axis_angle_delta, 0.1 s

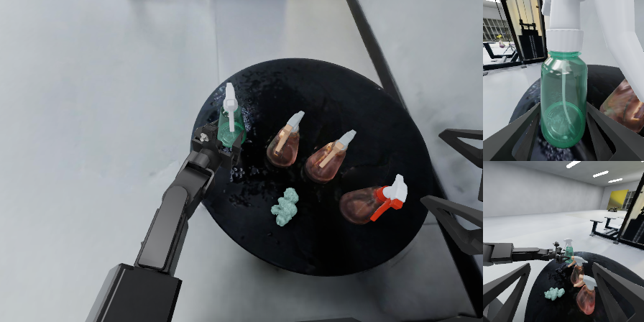R 460 -133 337, 57 82 -6, 82 -57 0, 98. L 682 119 88, 87 -48 -10, -48 -88 1, 68. Camera 372 117 573, 41 -5 -91, -6 -100 3

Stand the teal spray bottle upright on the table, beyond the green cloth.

right position: 0.0 0.0 0.0; gripper: 10.0
left position: 0.1 0.8 -2.3; rotation: 0.21 0.66 0.72 1.5; gripper: 4.6
